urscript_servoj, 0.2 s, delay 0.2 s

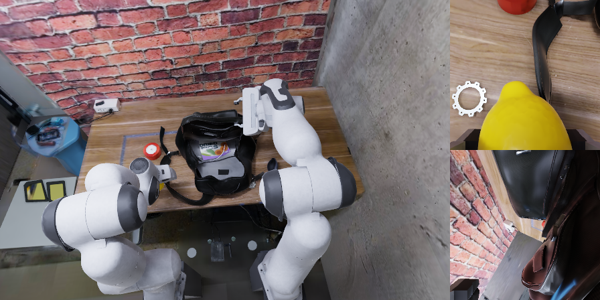R joints 48 5 -51 -124 82 115 72, 584 -128 357, 30 86 -42, -88 8 -47, 78. L joints 5 1 -1 -162 8 174 31, 399 269 120, 18 3 -98, 18 -98 1, 58. Camera -106 -31 1222, 51 -3 -86, -10 -100 -2
servoj([0.8307, 0.0957, -0.8866, -2.1640, 1.4362, 2.0013, 1.2612]) # right
rq_move(0) # right
servoj([0.0868, 0.0220, -0.0115, -2.8360, 0.1320, 3.0384, 0.5478]) # left
rq_move(66) # left

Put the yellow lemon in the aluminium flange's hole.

servoj([0.1372, 0.0737, 0.0261, -2.8726, 0.1140, 3.1292, 0.6693]) # left
rq_move(80) # left
